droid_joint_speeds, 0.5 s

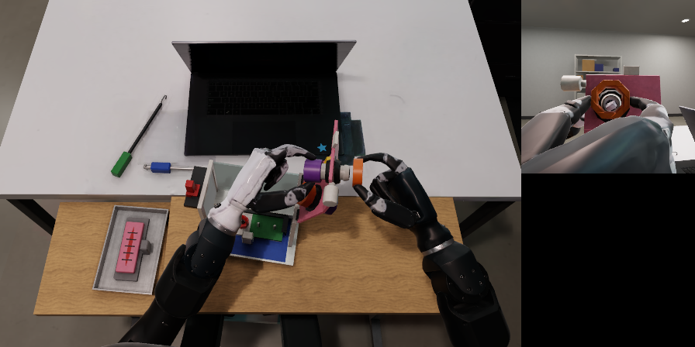R joints -26 -34 13 -13 42 12 4, 449 -141 300, 6 94 34, 100 -7 1, 40, tips 11 88 164, 11 149 178, -5 101 117, -19 108 113, -38 117 110. L joints -33 0 -19 -6 17 1 -3, 457 -66 284, 12 -99 -2, 70 7 71, 33, tips 10 100 159, 11 158 162, 26 112 111, 34 109 111, 57 108 108. Camera 133 -19 880, 47 4 -88, 9 -100 0

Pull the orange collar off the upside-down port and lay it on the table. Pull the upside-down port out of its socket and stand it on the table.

[0.01, -0.04, -0.03, 0.00, 0.04, 0.00, 0.02, 1.00, 0.000, 0.000, 0.000, 0.000, 0.000, 0.000, 0.000, 0.000, 0.000, 0.000, 0.000, 0.000, 0.000, 0.000, 0.000, 0.00, 0.00, 0.00, 0.00, 0.00, 0.00, 0.00, 1.00, 0.000, 0.000, 0.000, 0.000, 0.000, 0.000, 0.000, 0.000, 0.000, 0.000, 0.000, 0.000, 0.000, 0.000, 0.000]
